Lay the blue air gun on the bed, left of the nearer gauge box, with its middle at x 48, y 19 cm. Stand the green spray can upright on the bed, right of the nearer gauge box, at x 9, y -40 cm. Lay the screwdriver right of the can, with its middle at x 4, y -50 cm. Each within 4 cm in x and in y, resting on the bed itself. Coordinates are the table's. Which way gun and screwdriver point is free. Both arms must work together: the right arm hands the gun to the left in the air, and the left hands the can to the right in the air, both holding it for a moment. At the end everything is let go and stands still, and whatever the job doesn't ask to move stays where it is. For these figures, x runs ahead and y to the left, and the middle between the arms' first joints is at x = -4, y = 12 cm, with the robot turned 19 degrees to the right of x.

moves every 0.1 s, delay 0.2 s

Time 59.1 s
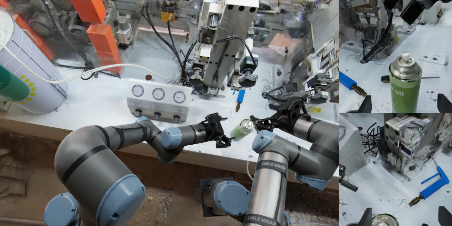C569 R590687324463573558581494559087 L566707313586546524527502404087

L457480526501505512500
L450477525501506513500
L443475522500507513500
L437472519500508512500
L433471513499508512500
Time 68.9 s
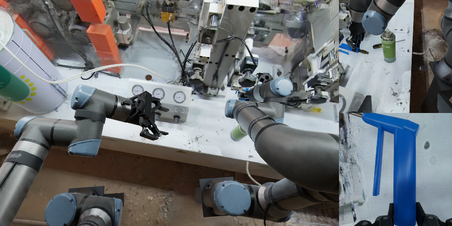C569 R596738362490595530592521466031 L500674306578563497497500400087

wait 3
R501498499
R504490494499498498490
R509479485498496494490
R516465474497493490490
R522451461496490486490
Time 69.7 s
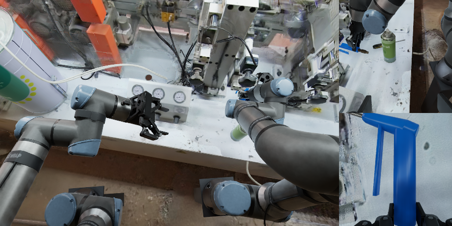C569 R596737362490595530592520467031 L500674306578563497497500400087

R527441448494487483490
R530433434492484481490
R532429422491483479490
R533429411489481478490
R533432404489481478490
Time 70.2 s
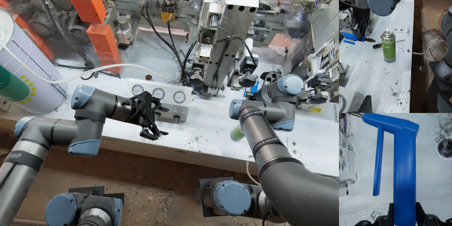C569 R603720348502597524597503478031 L500674306578563497497500400087

R532437402488481479490
R530445404488482481490
R526454411489484483490
R521464424490487486490
R516475442493490490490
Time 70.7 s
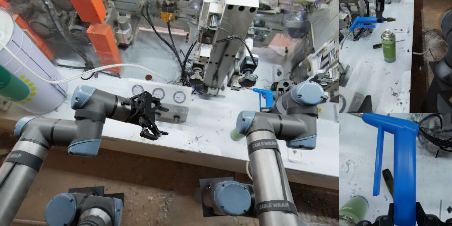C569 R612700320519597514598481498031 L500674306578563497497500400087

R510485462495493493490
R506492478497496496490
R503497488498498498490
R502499494
R501500497
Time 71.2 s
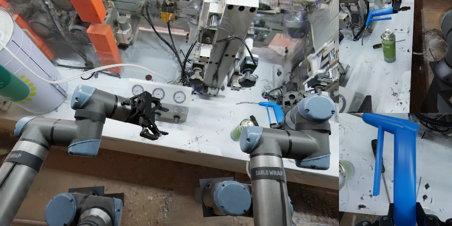C569 R615694306527596510596473507031 L500674306578563497497500400087

hold
hold
hold
hold
hold
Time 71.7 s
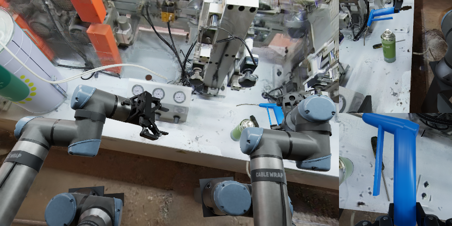C569 R615694305527596510596472508031 L500674306578563497497500400087

hold
R477491503500490504490
R428472500501468512490
R383452487501447520490
R393456486501451519490
R399457476501453518490
R432471479501468513490
R457481484501479508490
R477489490501488505490
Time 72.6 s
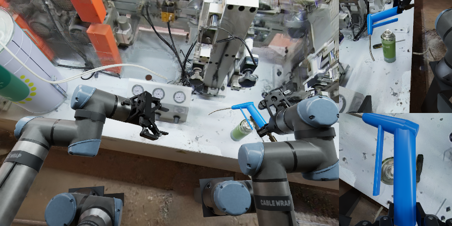C569 R585682302502598518585489551031 L500674306578563497497500400087

R488494495500494502490
R494497497500497501490
R497498499
hold
hold
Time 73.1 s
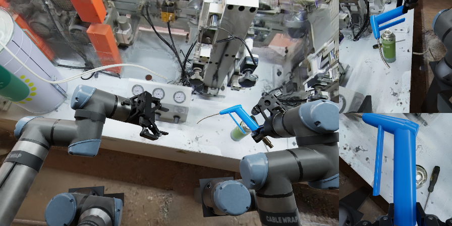C569 R581680301498598518581491558031 L500674306578563497497500400087

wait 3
R490501505499495501490
R462503515495479503490
R422507525490459507490
R381510528485439510490
R395509522487447509490
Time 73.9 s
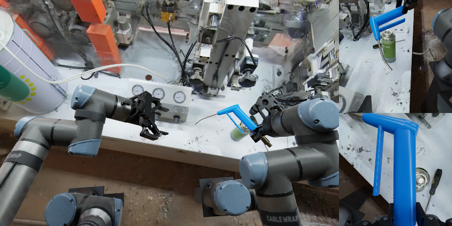C569 R573680304493599514571495570031 L500674306578563497497500400087

R378510513485440510490
R379511502485442510490
R393510496487450509490
R422507494490463507490
R451505494494477504490
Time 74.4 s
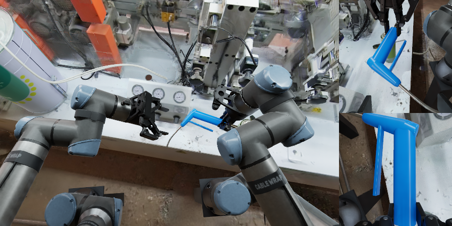C569 R538683309480598491519513597031 L500674306578563497497500400087

R474502496496488503490
R487501497498494501490
R494501499
R497501499
hold
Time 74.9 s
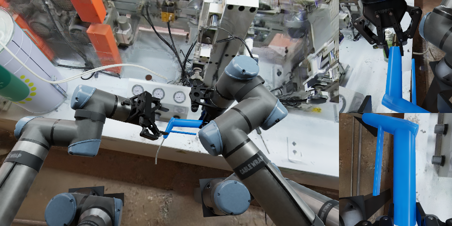C569 R529684308479596484504518598031 L500674306578563497497500400087

hold
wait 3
L504504500
L509508500
L514512500
L517514499
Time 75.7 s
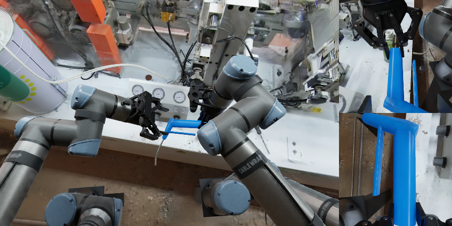C569 R529684308480596483503518598031 L500674306578563498497500400087

L516513499500501499500
L517514499
L517514499
L518515499
L519515499
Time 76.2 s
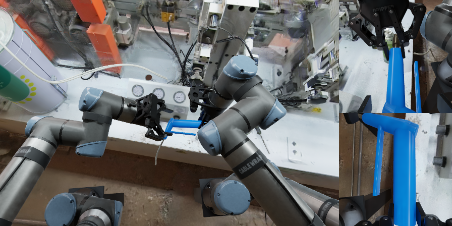C569 R529684308480596483504518598031 L505678306578563497496500400087

L517513499
L514512499
L512510499
L509508499
L508506499
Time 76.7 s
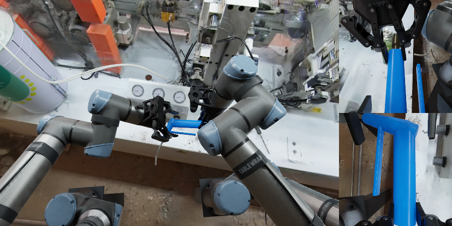C569 R529684308480596483504518598031 L510682306578562497496500400087

L505504499500501500460
L504503499500501500460
L502502499500501500460
hold
L501500499500500500460
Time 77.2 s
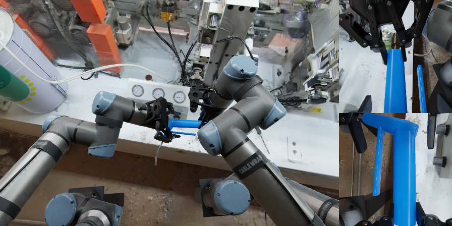C569 R529684308480597483504518598031 L511684306578562496496500400064

L501500500500500500460
L501500500500500500460
L501500500500500500460
hold
hold
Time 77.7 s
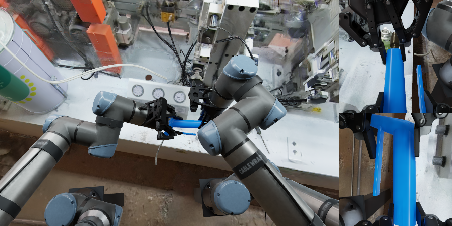C569 R529684308480597483504518598031 L511684306578563496495500400056

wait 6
R499499500500500501522
R499499500500500501522
R499499500500500501522
R499499500500500501522
R500500500500500500514
hold
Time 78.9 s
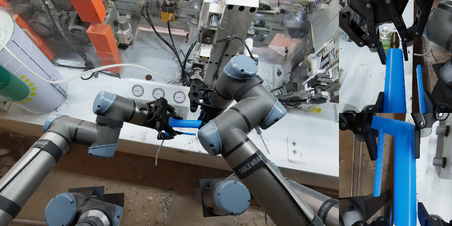C569 R529684308479596483503518598052 L511684306578563496495500400056

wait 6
R502495501
R502491501
R503487502
R503485503
R503485503
R503486503
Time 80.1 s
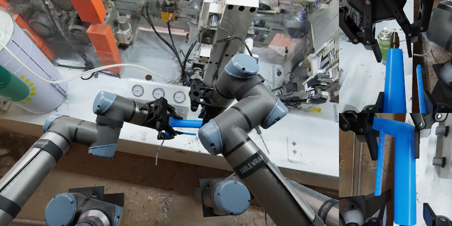C569 R529682308479596483503518598053 L512684306578562496495500400056

R503488503
R503489503
R502490502
R502491502
R502491502
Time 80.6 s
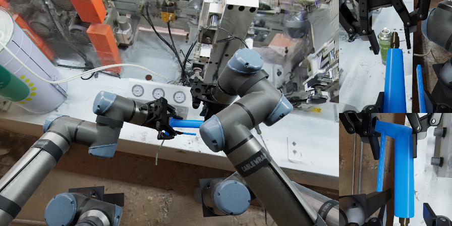C569 R530678309479596483503518598053 L512684306578562496495500400056

R502492502
R502493502
R501493502
R501494502
R501494501
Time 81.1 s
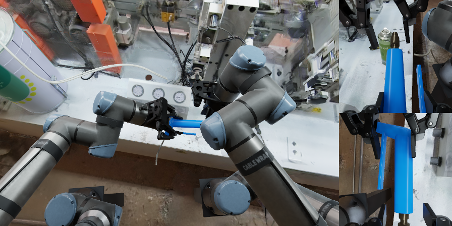C569 R531676309479596483503518598053 L512684306578562496495500400056

R501495501
R501495501
R501496501
R501496501
R501496501
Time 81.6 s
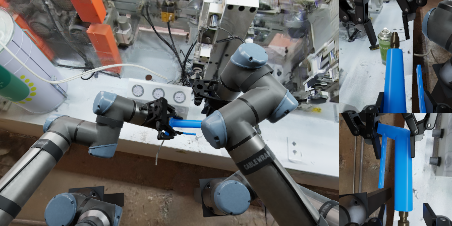C569 R531674310479596483503518598053 L512684306578562496495500400056

R501496501
R501496501
R501496502
R501495502
R501496502
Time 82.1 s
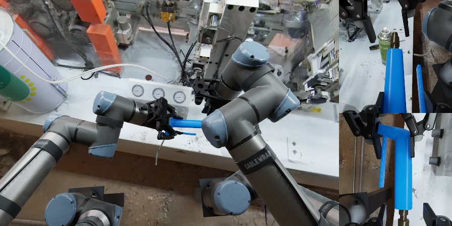C569 R531673310479596483503518598053 L512684306578562496495500400056

R501497501
R500498501
hold
hold
hold
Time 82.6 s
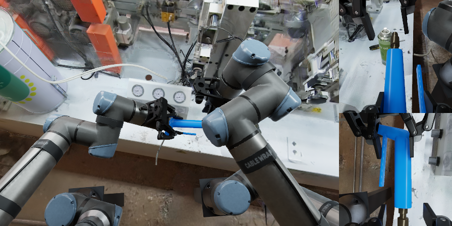C569 R531672310479596483503518598053 L511684306578562497496500400056

L494500504500498500490
L479499515500492500490
L456499531500484501490
L428500546500473501490
L401502558500464502490
L377504563501455502490
L399504549501463501490
L387507545501460501490
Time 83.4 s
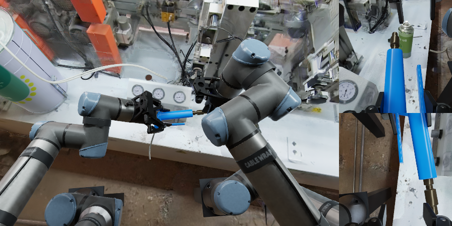C569 R531672310479596483503518598053 L489684321575563519524500403056

L379510538501457501490
L368514534500453501490
L394512524500462501490
L396513517500462501490
L404514510500464501490
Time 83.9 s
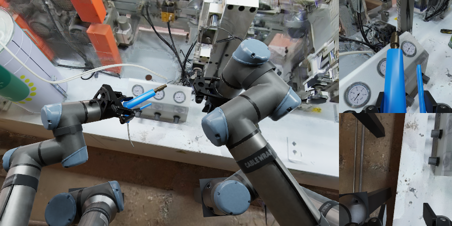C569 R531672310479596483503518598053 L457686333561564547560501420056

L412514506500467500490
L429512503500473500490
L451509501500482500490
L471505500500489500490
L485503500500494500490
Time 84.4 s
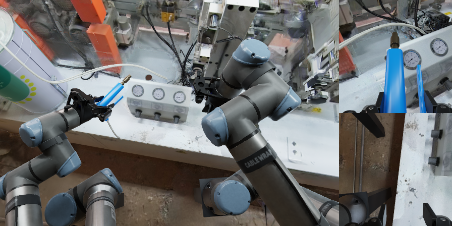C569 R531672310479596483503518598053 L431690336541564565583502445056

L493501500
L497501500
hold
hold
hold
